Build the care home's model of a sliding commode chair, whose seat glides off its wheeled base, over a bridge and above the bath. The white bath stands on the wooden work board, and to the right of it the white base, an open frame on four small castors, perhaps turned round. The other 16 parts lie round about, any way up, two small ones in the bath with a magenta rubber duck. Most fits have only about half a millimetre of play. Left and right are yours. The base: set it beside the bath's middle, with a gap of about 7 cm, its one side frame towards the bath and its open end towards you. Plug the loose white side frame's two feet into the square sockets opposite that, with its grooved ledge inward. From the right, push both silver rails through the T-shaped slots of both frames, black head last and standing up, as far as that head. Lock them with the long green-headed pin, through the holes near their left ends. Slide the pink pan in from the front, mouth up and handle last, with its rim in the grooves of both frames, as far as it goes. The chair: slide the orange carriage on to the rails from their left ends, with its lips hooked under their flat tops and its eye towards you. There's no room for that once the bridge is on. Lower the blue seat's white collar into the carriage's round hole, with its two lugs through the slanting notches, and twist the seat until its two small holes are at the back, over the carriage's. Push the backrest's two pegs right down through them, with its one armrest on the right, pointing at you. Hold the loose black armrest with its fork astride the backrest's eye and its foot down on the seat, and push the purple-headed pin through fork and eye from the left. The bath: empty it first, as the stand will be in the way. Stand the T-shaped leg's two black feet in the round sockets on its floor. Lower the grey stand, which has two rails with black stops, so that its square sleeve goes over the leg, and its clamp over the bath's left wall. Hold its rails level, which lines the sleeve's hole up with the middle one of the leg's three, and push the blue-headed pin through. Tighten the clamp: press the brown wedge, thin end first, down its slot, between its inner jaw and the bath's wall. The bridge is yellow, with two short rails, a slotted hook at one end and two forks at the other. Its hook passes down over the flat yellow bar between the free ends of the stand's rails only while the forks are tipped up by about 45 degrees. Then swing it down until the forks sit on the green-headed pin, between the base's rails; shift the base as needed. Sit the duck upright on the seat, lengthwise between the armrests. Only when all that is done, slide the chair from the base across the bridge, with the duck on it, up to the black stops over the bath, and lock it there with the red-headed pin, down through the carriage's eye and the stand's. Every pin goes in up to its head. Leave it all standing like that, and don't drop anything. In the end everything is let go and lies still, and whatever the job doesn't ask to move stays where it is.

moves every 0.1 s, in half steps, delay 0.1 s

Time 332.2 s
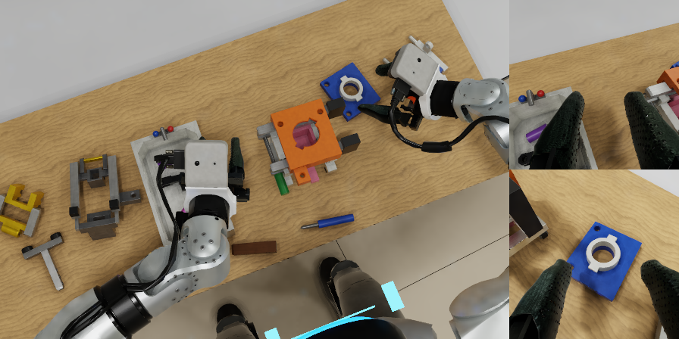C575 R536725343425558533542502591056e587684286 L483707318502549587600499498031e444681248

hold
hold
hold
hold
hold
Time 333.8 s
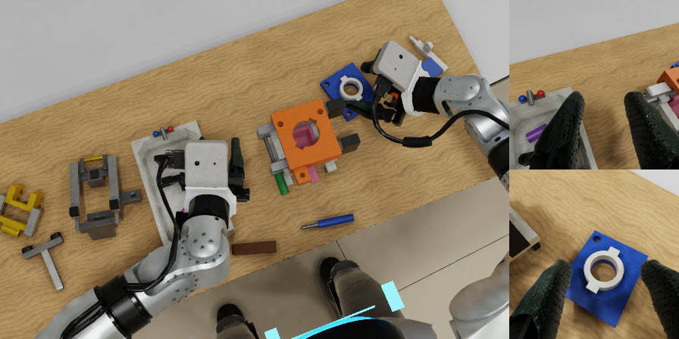C575 R531728346426558533542502591056e582687289 L483707318502549587600499498031e444681248

R492506503
R490506503
R492508503
R493504502
R497502501
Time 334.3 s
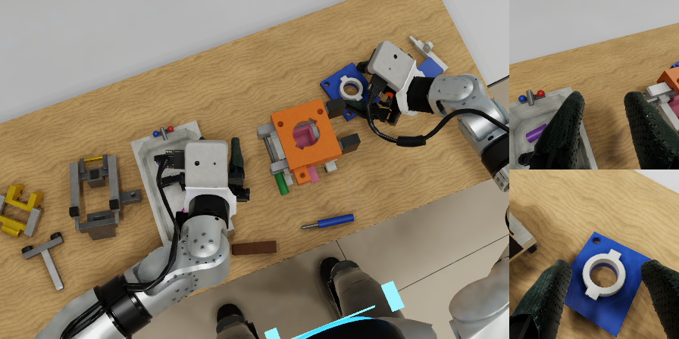C575 R530729346426558533542502591056e580688289 L483707318502549587600499498031e444681248

hold
hold
R498500499502500501460
R498500499502500501460
R498500499500500500460
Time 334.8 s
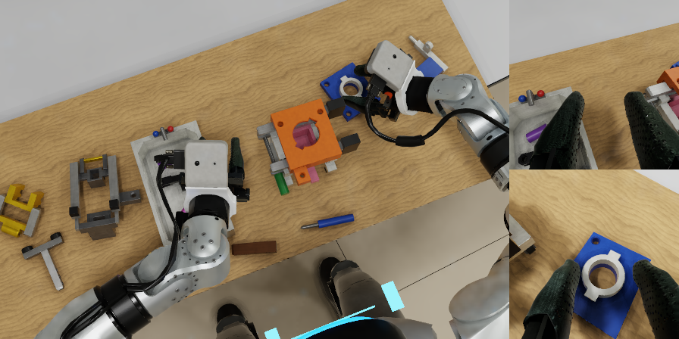C575 R530729347426558534543502590039e580688289 L483707318502549587600499498031e444681248

R499500497500500500466
R499502497500500500466
R499502497501500498466
hold
hold
